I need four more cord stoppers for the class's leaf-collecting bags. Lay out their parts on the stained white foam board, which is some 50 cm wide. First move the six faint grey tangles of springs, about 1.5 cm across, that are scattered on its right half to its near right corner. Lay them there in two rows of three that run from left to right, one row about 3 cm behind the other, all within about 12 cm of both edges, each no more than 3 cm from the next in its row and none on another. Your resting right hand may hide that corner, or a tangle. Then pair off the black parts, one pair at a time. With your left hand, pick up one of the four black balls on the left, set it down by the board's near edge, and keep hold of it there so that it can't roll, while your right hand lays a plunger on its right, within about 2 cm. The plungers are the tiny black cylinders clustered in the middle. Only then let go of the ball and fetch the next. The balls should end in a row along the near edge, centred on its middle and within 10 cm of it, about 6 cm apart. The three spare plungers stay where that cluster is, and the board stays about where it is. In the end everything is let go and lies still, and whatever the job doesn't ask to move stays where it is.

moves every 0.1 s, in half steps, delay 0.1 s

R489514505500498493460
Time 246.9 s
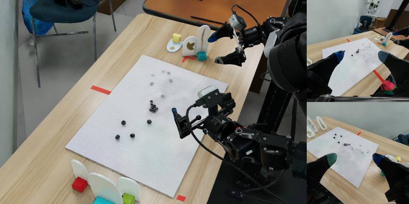C547 R548672471407536494491493599095e642636452 L523665403451518585586492551096e591636333

R475526507499496487460
R455540514502494484460
R443554518501492481466
R432564522500492480479e423538558
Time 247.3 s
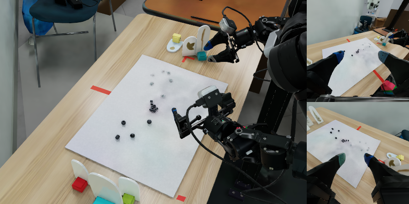C547 R543680474412546492488494599042e636640457 L523665403451518585586492551096e591636333

R428570525500492480492e413534556
R428572527502492477500
R430570526501494478500
R436562520500494480500
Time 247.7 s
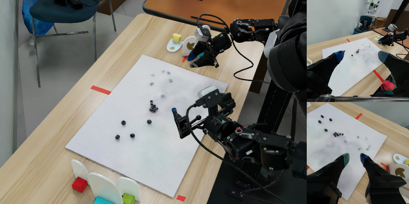C547 R530694480421560489483496598028e620647466 L523665403451518585586492551096e591636333

R445558515501492478500
R456548510501492478500e422496525
R465540504501494478500e431490524
R480530500503494482500
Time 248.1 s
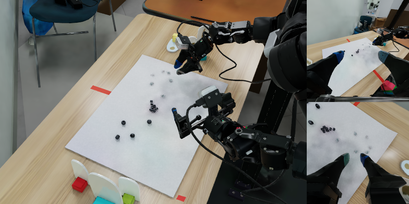C547 R520706483432572485478499597028e603649469 L523665403451518585586492551096e591636333

R485520497500496490500
R490510493
R495502494
R495498494
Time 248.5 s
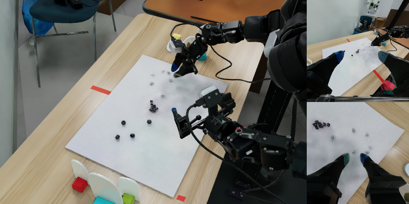C547 R519709483437576485477500597028e597649471 L523665403451518585586492551096e591636333

R495498494
R495498494
R495498494
R495498494
R495498494
R496498495
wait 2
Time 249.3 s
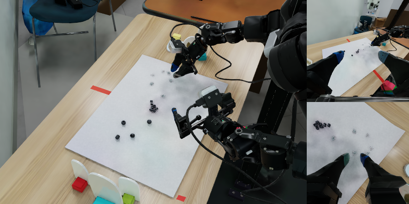C547 R518709483437576485476500597028e596649470 L523665403451518585586492551096e591636333

hold
R492510494
R485522489
R487526491
R492526497
R498520503
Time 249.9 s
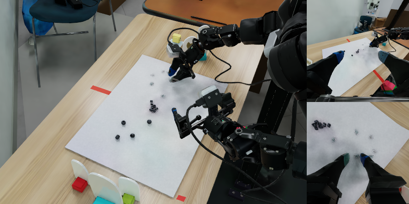C547 R516713481437576483475501597028e593649469 L523665403451518585586492551096e591636333

R499514502
R500506503502502501473
R499502502502502501473e499494509
R500502500500500500485e499494509
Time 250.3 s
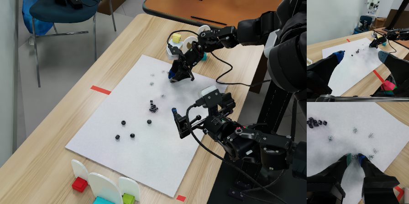C547 R515715481436575485477500597016e591649469 L523665403451518585586492551096e591636333

R503502500501498498485
R502502501501500498485
R502492501
R503484500
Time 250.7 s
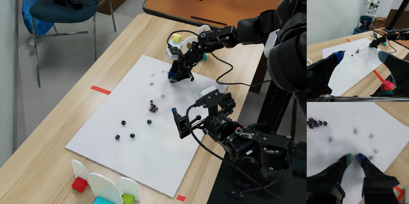C547 R515715481437576485476500597016e591648470 L523665403451518585586492551096e591636333

R499468502
R505464506
R502474504
R500490503
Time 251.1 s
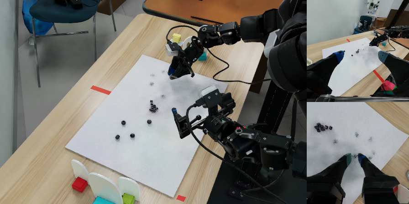C547 R515709480437576484475499597016e594648471 L523665403451518585586492551096e591636333

R503502502
R505502504
R502500504
R504502505
R504502505
R502500504
R502500504
hold
R502500504
R502500504
R502500504
hold
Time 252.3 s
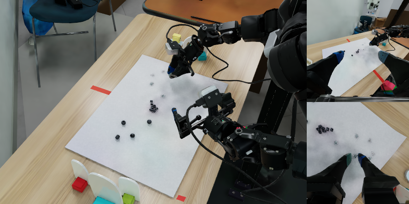C547 R515709481437576484475499597016e595648471 L523665403451518585586492551096e591636333

hold
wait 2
R518500488
R536498477500498500490
R561500460498494499490
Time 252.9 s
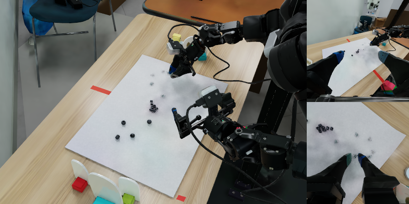C547 R517709480437576485476499597016e598648471 L523665403451518585586492551096e591636333

R575496451499494502490
R579498449500494500490
R576498446498494499490
R559502456499494502490
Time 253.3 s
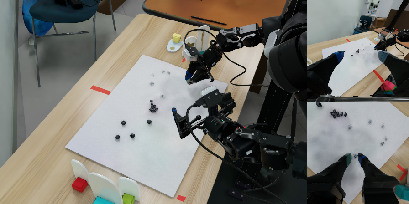C547 R532709471438577483472499596016e612647471 L523665403451518585586492551096e591636333

R551512463499494502490
R535524476
R522532484500496500490
R509528494
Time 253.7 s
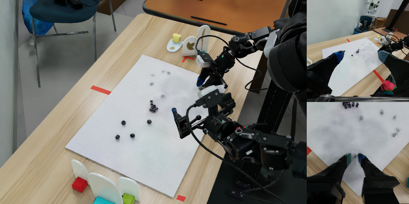C547 R541712466438576481470499595016e620646469 L523665403451518585586492551096e591636333

R502522494
R497510493498498499514
R495502494499498502505
R494498495
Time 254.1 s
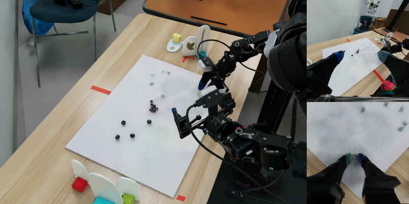C547 R542715466439577481470499595023e619646469 L523665403451518585586492551096e591636333

R496498495
R496494495
R496490495
R496492495
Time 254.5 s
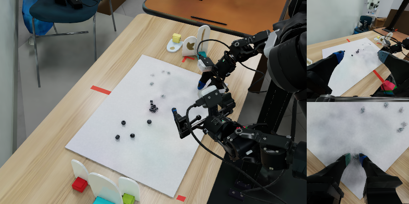C547 R542714465438576481469499595021e619646469 L523665403451518585586492551096e591636333

R497494498
hold
hold
hold
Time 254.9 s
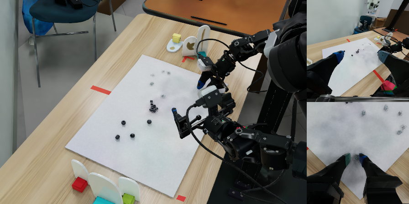C547 R541714465438576480469499595021e619646469 L523665403451518585586492551096e591636333

hold
R492478497
R482458497
R439454493
R401464487
R376472484499498504506
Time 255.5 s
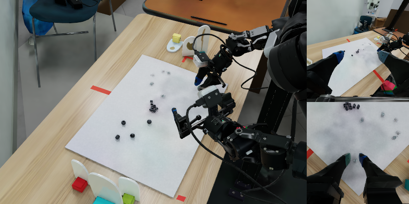C547 R535708465440578481469500595021e616647469 L523665403451518585586492551096e591636333

R381484483499496504506
R405500488
R424508489
R455518490
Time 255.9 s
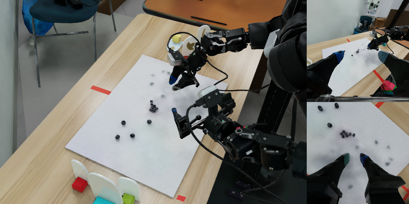C547 R514706462438576480469500595026e599651467 L523665403451518585586492551096e591636333

R476522492
R492518497
R498506496
R495496496
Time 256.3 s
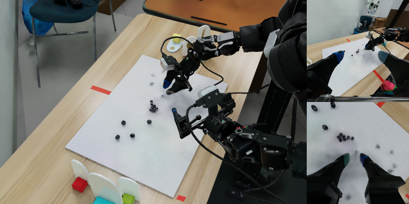C547 R510710461439576480469500595026e593651465 L523665403451518585586492551096e591636333

R495496496
R495498496
R495498496
R495498496
R495498496
R497498498
R498498496
R498498496
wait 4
R492512497
R486524499
R490530500
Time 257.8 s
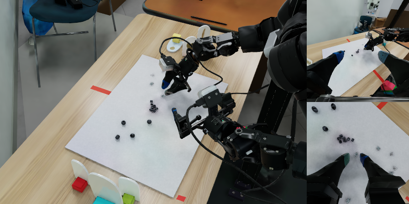C547 R509710461438576480468500595026e591651464 L523665403451518585586492551096e591636333

R496528502
R499520502
R499514502
R499506502500500500474
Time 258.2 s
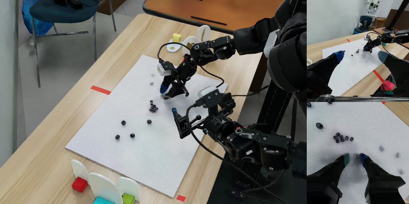C547 R508715461438576480468500595026e587651463 L523665403451518585586492551096e591636333

R502504501500500497474
R503504500500498497488
R502502501500500500488
R503502500500500500488
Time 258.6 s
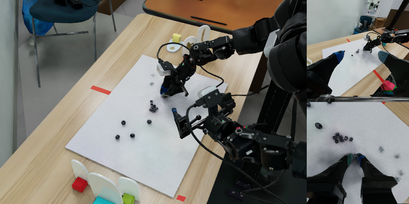C547 R507715461438576479468500595012e587651463 L523665403451518585586492551096e591636333

R503494500
R502484501
R500470503
R504464505
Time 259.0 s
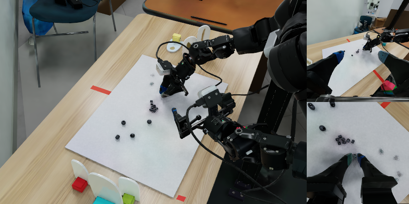C547 R507712460439576478466500594012e588651464 L523665403451518585586492551096e591636333

R501476506
R500492503
R505504504
R504504505
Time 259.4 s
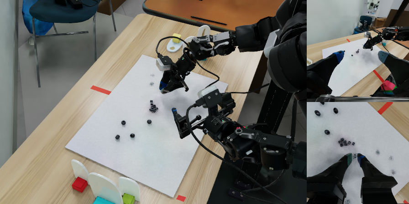C547 R507709460438576478466499594012e592651465 L523665403451518585586492551096e591636333

R504504505
R504502505
R502502504
R504502505
R504502505
R504504505
R504504505
R504502505
R504502505
R504504505
R526502512
R552502517
R586502528
R607500530500504497490
R613500532
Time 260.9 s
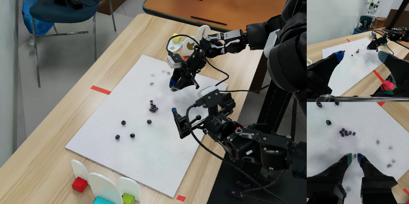C547 R521708464439576479467500594012e603650468 L523665403451518585586492551096e591636333

R606498527
R591502524
R581510521500504500490
R555524515
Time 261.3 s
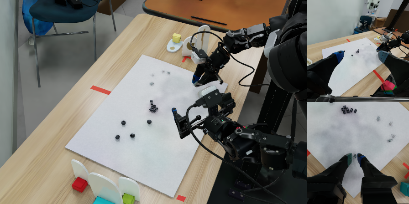C547 R540709469438576479468500595012e618645471 L523665403451518585586492551096e591636333

R537536510
R519534508
R509528501
R503514500501500498514
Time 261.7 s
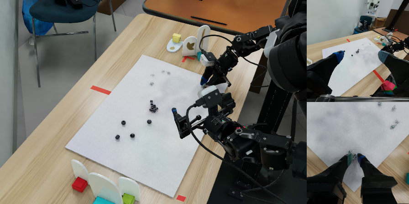C547 R545714470438576480469499595012e621644471 L523665403451518585586492551096e591636333

R500504500501500498506
hold
hold
R499494502
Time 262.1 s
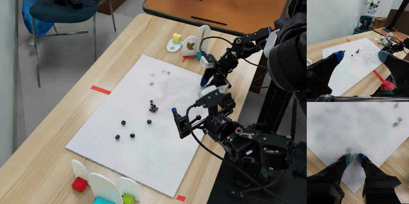C547 R545715470438576480469500595018e620644471 L523665403451518585586492551096e591636333

R499490502
R499492502
R502498504
R503500507
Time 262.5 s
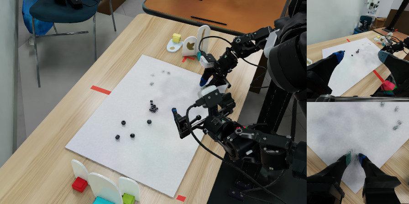C547 R544714469438576480468500595018e620644471 L523665403451518585586492551096e591636333

R503500507
R503500507
R501500506
R501500506
R502500504
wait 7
R496482499500502500500
R490462500500504500500
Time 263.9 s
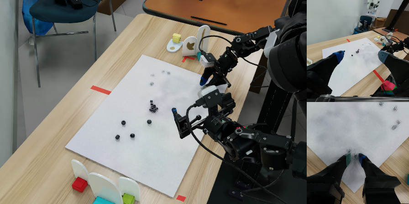C547 R545713470439576480469500595018e620644471 L523665403451518585586492551096e591636333

R454456506500510503500
R425464512500516503500
R393474514499520504509
R382482516499522504509
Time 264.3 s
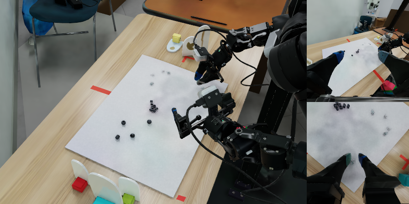C547 R533707472437577487479500598022e614646470 L523665403451518585586492551096e591636333

R384488517500522503505
R386492514499520502500
R399494513500520500500
R409496513502520501500
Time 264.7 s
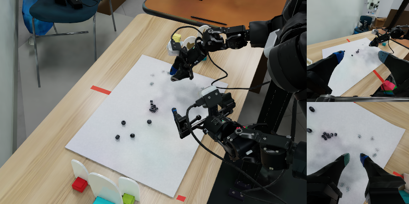C547 R514705475435576496494501600026e598651467 L523665403451518585586492551096e591636333

R430506508502520501500
R444514506500520500500
R469520502498514499500
R483518500500508500500
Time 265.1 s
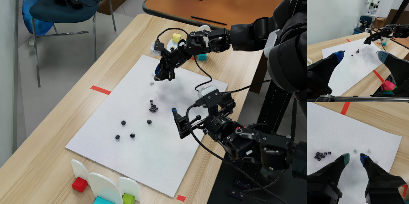C547 R501708477435576505509501600026e584650463 L523665403451518585586492551096e591636333

R493512500
R495502496
R492496497
R494496498
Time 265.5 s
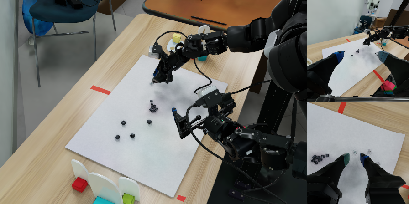C547 R501710478436577507511501599026e581650461 L523665403451518585586492551096e591636333

R494496498
R494496498
R494496498
R495496496
R495496496
R495496496
R495498496
R495498496
R495496496
R488506496
R481518496
R484524495
R489522495
R495518496
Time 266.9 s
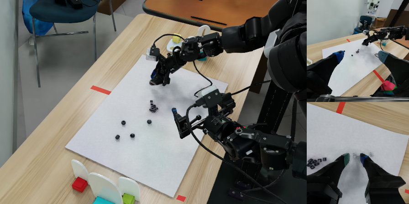C547 R498714478436576507512501599026e577648460 L523665403451518585586492551096e591636333

R495512496
R495504496501498498474
R499502494501498498474
R499500492500496500487
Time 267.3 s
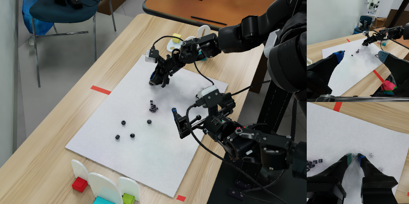C547 R498715479436576508512500599012e574647460 L523665403451518585586492551096e591636333

R497500493500496500489
R496498495500498500489
R498498496500498500489
R498490496
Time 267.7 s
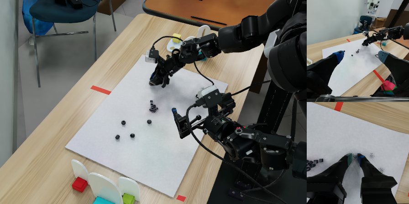C547 R498715478435576507511500599012e574647460 L523665403451518585586492551096e591636333

R496480495
R497468498
R497460500
R496472499
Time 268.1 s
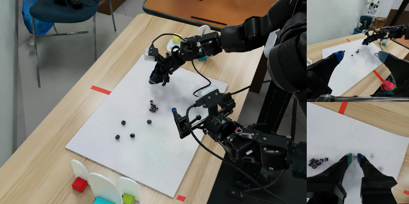C547 R497711477436577506510500600012e577648461 L523665403451518585586492551096e591636333

R496488499
hold
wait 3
R520500500500496500490
R540500496500490500490
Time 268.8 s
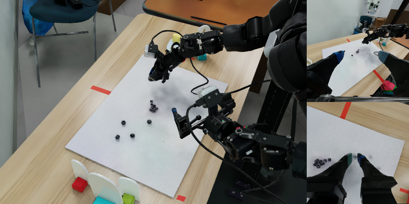C547 R497708477435576506509500600012e580649462 L523665403451518585586492551096e591636333

R568500498501484498490
R583498494500480500490
R598496494502480501490
R606496490500480500490
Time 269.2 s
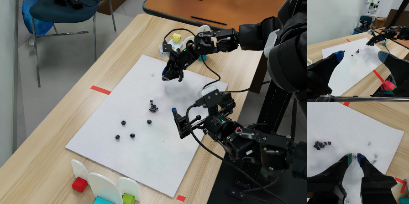C547 R514708477435576499497499600012e597650466 L523665403451518585586492551096e591636333

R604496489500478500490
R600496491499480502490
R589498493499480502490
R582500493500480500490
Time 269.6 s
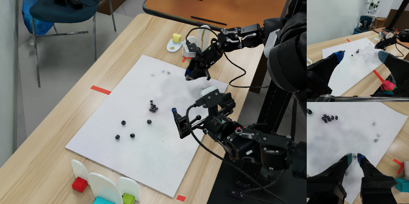C547 R535708476436576489483500599000e614647470 L523665403451518585586492551096e591636333

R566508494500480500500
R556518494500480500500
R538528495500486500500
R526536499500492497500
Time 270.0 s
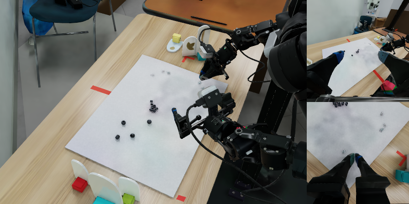C547 R545710476437575482472499596000e621642473 L523665403451518585586492551096e591636333

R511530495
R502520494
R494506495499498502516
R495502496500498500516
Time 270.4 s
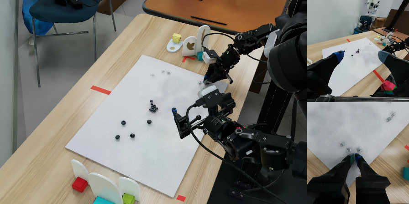C547 R548715476438576481470500595002e621643472 L523665403451518585586492551096e591636333

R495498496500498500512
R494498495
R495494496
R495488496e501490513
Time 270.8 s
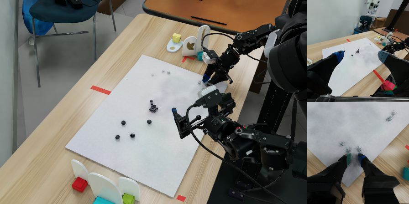C547 R547715476439577481470500595016e621643473 L523665403451518585586492551096e591636333

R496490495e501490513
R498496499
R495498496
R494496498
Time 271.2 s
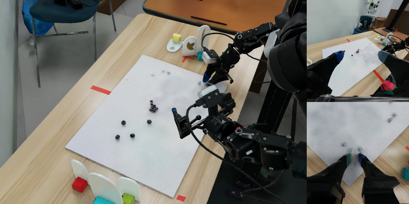C547 R548714475439577480469500595016e621642474 L523665403451518585586492551096e591636333

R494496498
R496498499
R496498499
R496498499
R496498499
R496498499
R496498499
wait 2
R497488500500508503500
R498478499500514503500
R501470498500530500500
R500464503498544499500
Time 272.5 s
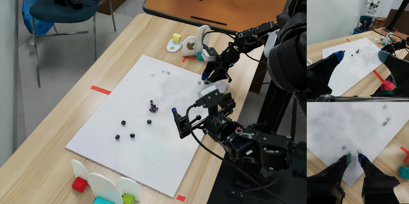C547 R546710476436576489481499598016e623641472 L523665403451518585586492551096e591636333

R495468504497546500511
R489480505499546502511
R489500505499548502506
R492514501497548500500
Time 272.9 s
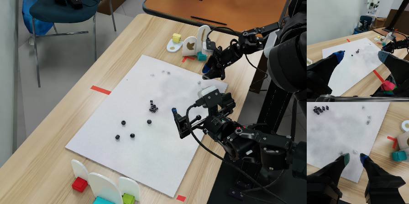C547 R545706478436576512516499599027e626643467 L523665403451518585586492551096e591636333

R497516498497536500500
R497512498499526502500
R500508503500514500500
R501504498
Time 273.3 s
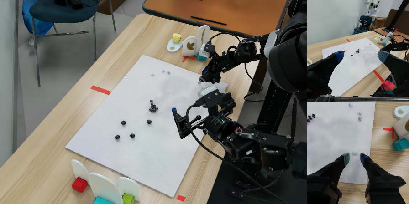C547 R545709477439576522534500594027e625647461 L523665403451518585586492551096e591636333

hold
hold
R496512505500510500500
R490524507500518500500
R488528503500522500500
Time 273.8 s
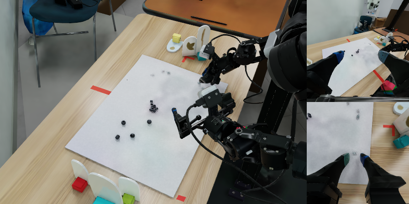C547 R545711478441577527541500591027e623649459 L523665403451518585586492551096e591636333

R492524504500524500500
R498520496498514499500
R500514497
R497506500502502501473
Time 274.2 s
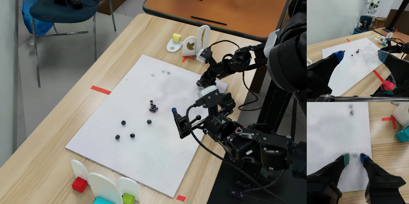C547 R544715479445577533551499586027e620652455 L523665403451518585586492551096e591636333

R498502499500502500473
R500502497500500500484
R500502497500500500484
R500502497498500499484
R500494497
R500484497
